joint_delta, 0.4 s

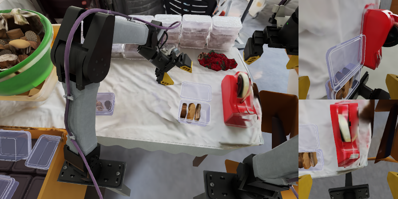R joints -8 90 98 -90 0 -1, 286 -269 233, 13 -2 -99, -11 -99 0, 92. L joints -21 120 87 -43 50 -22, 360 -42 85, -12 -77 -63, -3 -63 78, 90. Camera -83 7 548, 57 11 -82, 11 -99 -5

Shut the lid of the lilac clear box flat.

R499501500498498499501 L499523464594516489501
